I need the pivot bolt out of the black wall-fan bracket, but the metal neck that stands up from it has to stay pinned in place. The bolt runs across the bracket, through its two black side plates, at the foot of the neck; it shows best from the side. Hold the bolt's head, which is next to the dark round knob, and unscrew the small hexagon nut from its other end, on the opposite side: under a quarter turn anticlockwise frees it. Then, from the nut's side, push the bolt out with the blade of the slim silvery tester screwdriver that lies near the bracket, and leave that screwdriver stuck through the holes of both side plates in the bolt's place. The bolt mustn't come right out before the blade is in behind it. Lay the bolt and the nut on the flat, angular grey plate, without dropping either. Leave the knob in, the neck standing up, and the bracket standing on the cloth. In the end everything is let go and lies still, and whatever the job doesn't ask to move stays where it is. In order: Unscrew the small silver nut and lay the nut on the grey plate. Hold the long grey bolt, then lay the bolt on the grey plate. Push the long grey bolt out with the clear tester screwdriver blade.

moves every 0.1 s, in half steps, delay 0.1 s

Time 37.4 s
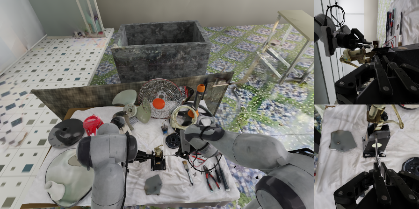C546 R525739370442581500500500600010e587609285 L488742369600500500500600500011e452636327

R489510504 L496498497
R492506502
R494504501
R496500500 L503498496
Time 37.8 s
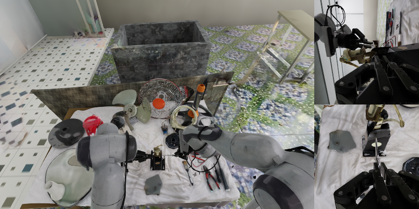C546 R524740370442582500501500600010e586609286 L487742369600500500500600500011e451636327

R504498503 L503498496
R505496502 L503498496
R504496500 L503498496
R504496500 L503498496
R504496500 L503498496
R504496500 L504498495
R504496500 L504498495
R504496500 L504498495
R496500502 L492498498
R489504501 L479498500
R482504501501502497490 L473498501
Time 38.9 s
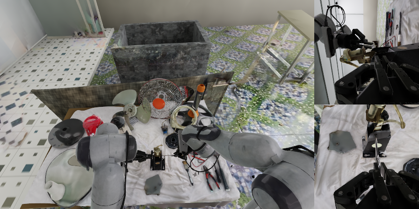C546 R523741370442582500500500600010e585609287 L486742369600501500499600500011e451636327

R478504501 L469498501
R475504500 L467498502
R473506501503502496490 L466498500
R475506500 L467498502
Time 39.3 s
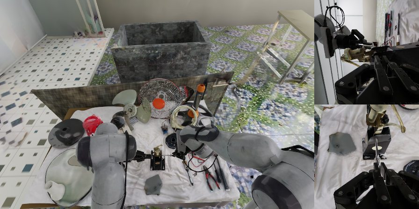C546 R520740370443582500501500600010e585609287 L484742369600501498499600500011e451636328

R475506500502504495490 L467498502
R479506500 L471496502
R480506502 L471496502
R480508502 L471496502
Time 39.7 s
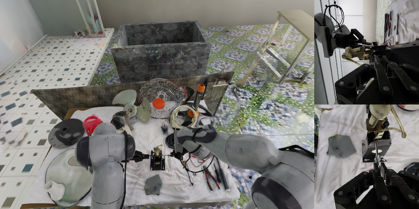C546 R517739370444583502502499600010e584609287 L481742369600501498499600500011e449637328

R481508503 L474496503
R486508503 L479496503
R490508503 L481496503
R495508503 L486496503
